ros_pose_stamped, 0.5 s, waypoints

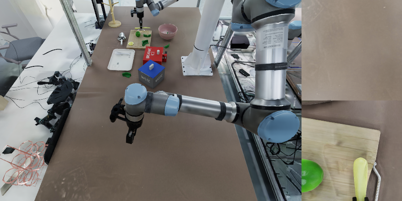R 538 -549 67, 0 -1 -100, 13 -99 1, 15. L 475 804 275, 11 5 -99, -21 -97 -7, 87. Camera 377 1125 1005, 2 -58 -81, -100 -3 0
right_pose: {position: {x: 0.5376, y: -0.5495, z: 0.0674}, orientation: {x: 0.998, y: 0.065, z: -0.002, w: 0.003}}
right_gripper: {position: 0.0147}
left_pose: {position: {x: 0.4748, y: 0.8044, z: 0.2755}, orientation: {x: -0.992, y: 0.108, z: -0.054, w: 0.030}}
left_gripper: {position: 0.0870}

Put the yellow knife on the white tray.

right_pose: {position: {x: 0.6083, y: -0.4077, z: 0.1575}, orientation: {x: 0.999, y: 0.031, z: -0.003, w: 0.003}}
right_gripper: {position: 0.0002}
left_gripper: {position: 0.0871}
